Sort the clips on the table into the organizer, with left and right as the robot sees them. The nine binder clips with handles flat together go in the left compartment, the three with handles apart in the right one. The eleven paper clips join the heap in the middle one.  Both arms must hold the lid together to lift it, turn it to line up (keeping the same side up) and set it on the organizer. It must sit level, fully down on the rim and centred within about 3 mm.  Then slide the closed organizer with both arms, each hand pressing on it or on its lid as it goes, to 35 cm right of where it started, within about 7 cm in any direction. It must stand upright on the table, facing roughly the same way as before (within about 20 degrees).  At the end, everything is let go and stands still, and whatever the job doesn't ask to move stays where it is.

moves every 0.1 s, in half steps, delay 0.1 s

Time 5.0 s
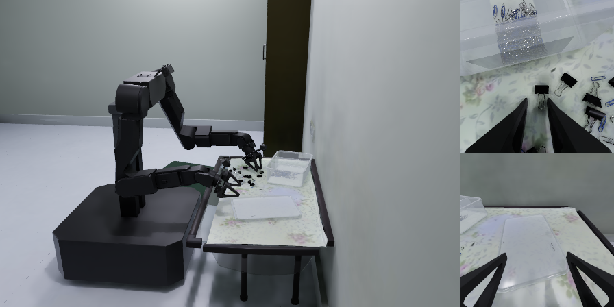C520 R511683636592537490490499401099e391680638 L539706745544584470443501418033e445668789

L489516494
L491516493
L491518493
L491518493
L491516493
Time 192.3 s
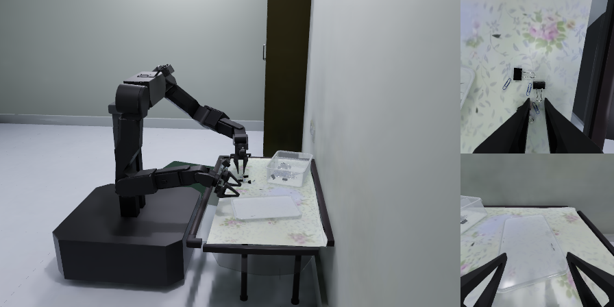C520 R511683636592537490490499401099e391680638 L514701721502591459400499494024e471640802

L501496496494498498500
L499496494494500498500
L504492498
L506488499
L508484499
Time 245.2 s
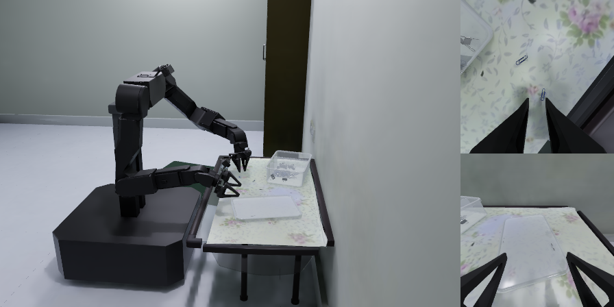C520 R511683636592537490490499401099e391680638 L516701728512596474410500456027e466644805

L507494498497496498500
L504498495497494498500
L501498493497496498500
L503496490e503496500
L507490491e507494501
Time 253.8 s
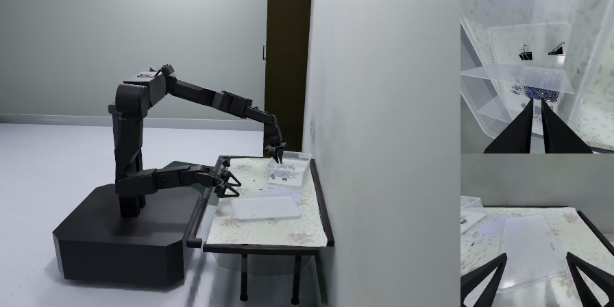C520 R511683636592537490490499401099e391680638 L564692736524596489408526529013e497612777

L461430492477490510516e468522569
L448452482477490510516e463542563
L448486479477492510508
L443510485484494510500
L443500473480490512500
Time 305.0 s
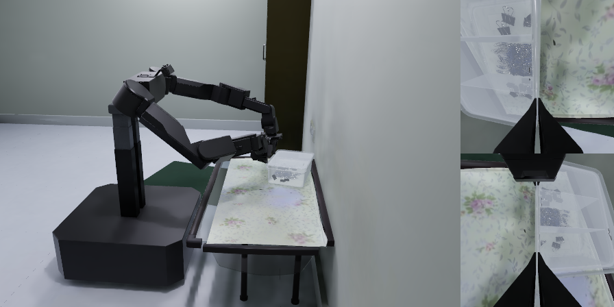C520 R546683715533579551593481468002e476640636 L559685751518598491408520533002e495604789

R502512484 L499506494503500500500
R502514484503502500500 L501508493
R502512484 L499508492502500501500
R502510484 L500506490
R501510486 L500506490
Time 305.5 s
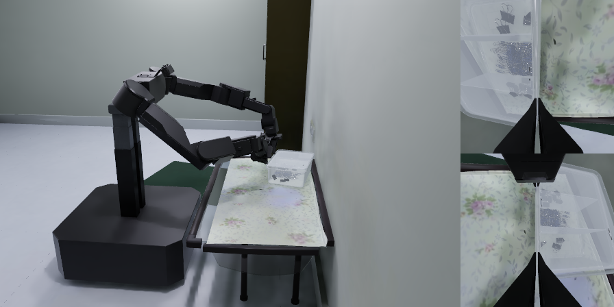C520 R546684715534577553593482468002e475640636 L559685751518598492408520533002e495604789

R501508486 L500504490
R501508486 L500504490
R501508488 L500504490
R501508486 L500504490
R501506488 L500504490
R501506488 L499504492
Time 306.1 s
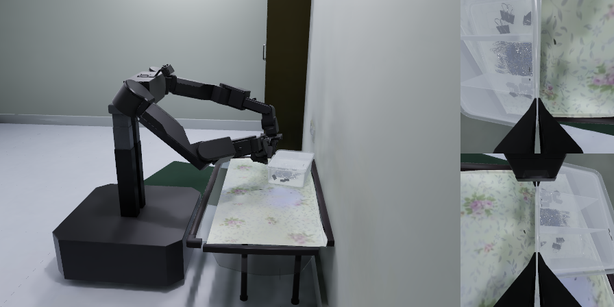C520 R546684715534577553593481468002e475640636 L559686751518598492408519533002e495604788

R500504490 L501504493
R500504490 L499504492
R501504493 L499504494
R501502496 L501502496
R501502496
R501500496
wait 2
R502500497502500501514 L502502497500500500514
R505500497 L505500497502500501505
R514496496 L508498493
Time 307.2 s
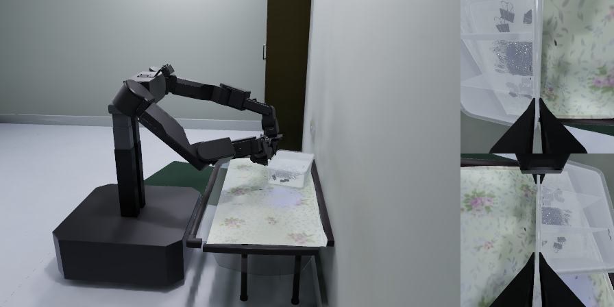C520 R546686714533578553593482468010e475640635 L559686750518598492407519532008e496604787

R516492500503502502496 L512494491502502504500
R518492499503502505500 L512492491502500504507
R517494501501502506500 L513490493503500502507
R509484507 L505476497500502500505
R500466516 L502462501
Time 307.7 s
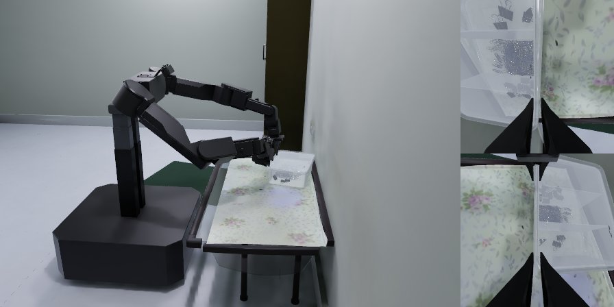C520 R547686711531579553594484468011e476639635 L560686750514599494407515532012e497603783

R499458520 L498456499
R499450527507498495500 L506450502
R501460524507498495500 L512456504
R502470520508498496500 L513464500
R504478514 L510472497
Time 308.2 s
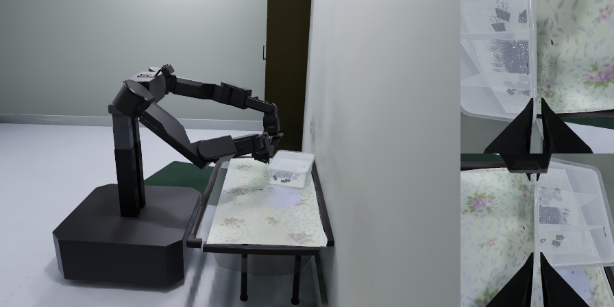C520 R547682712531580552593485467011e476639635 L559683750513599495407514534013e497602785

R506478512 L510474497
R506480512 L510474500
R506480512 L511474499
R503484512 L510478500
R500488510 L504488501
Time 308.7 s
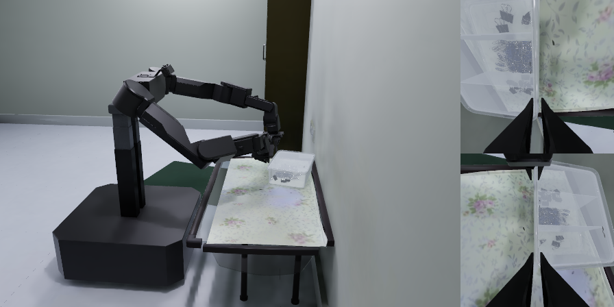C520 R547681712531579553593486467011e476639635 L560681750514599495407515534013e497601785

R500492510
R499494507
R499498504
R499498504
R499498504
R499498504
R499498504
R499500504
R499500504
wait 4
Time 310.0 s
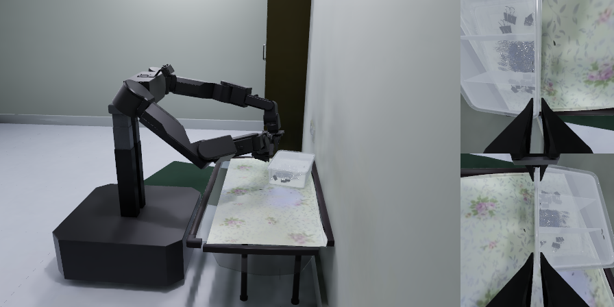C520 R547680713531579554593486467011e476639635 L560680750515599494407516534013e496601786

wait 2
R497500498495500496509 L499500507498500496506
R492502494492502491509 L498500516496502489506
R481500488488500480519 L491504537491506480518
R468508480483498476515 L482512549487508474516
R463522463480498474522 L472526555486510476522
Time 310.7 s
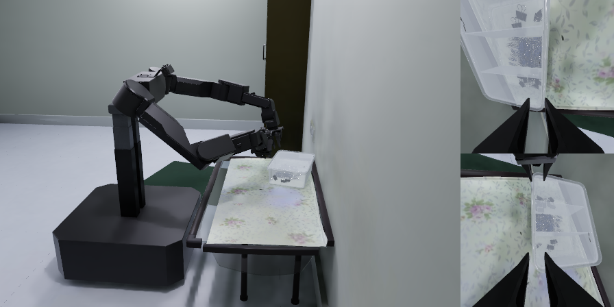C520 R547676714540577550591474466028e475640634 L562677754528595487411531533028e492601795

R469522462478498470515 L473526547484512475515
R479518468482496468518 L485522529483512474518
R487516474485494468511 L494522523483510474512
R493522467484496469515 L501526521484508475515
R497528462484496469511 L503528522484508475510
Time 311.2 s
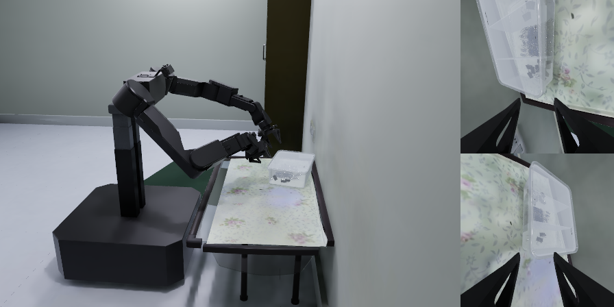C520 R544677709563567540578443473058e468646627 L563678765552580469427560532059e479605813

R497530462485496470515 L506530525483506476514
R496532463487494472510 L506532531483504479510
R497530465489494469515 L511532537485502478515
R497534462489494469511 L514532544485502478511
R498538460490494471514 L514536544485500480514
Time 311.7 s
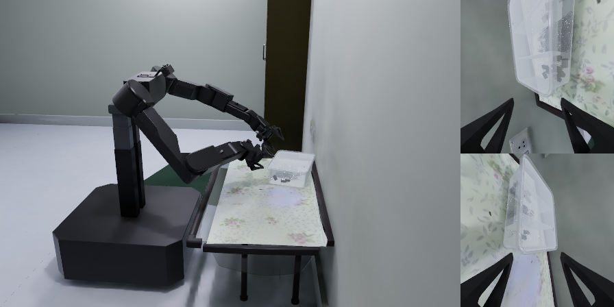C520 R547678704581545539555419480081e464648622 L568678768568555451449583522081e474612816

R504540460491494473509 L519538538485500480509
R523548455491498483508 L529542515490500487508
R535560449489500494500 L538550487495500496500
R529548457490502497500 L526538477
R525538469492504501500 L522532485
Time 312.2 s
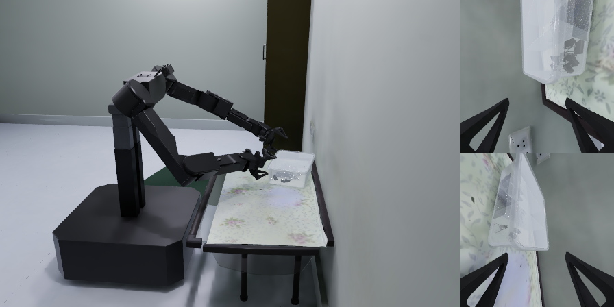C520 R552682698586528543538409484095e462649621 L575683773574539445462592513095e476620811

R524530483 L524522489
R528526487495502503500 L528522494
R528516487 L527512475
R524510489 L524506476
R517512488 L517506485
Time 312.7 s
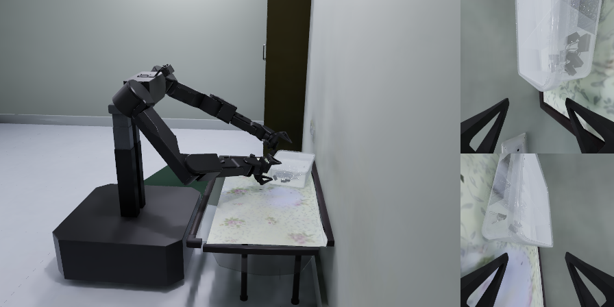C520 R557687696586530542538409486095e464649623 L580687772574539446461591512095e481624804

R514512488 L514508488
R516508490 L515508484
R520508491 L516508477
R520508491 L517508475
R513508490 L512506481
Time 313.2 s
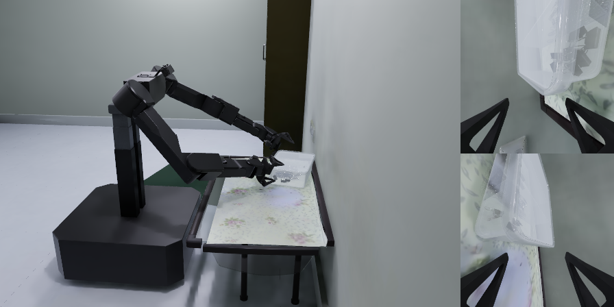C520 R560688695586530542538409486095e465648624 L583688772574539446461591512095e483624799

R507506491 L507504488
R505504491 L503502490
R505504494 L501502488
R506504492 L501502486
R505504494 L501502486
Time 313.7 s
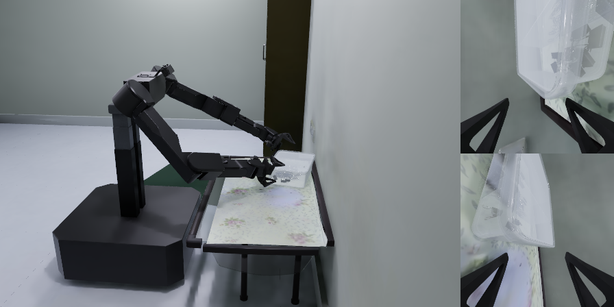C520 R561689695586530541539409486095e466648625 L584688771575540446461591512095e484625797

R504502495 L501502486
L501502488
L501502496
hold
hold
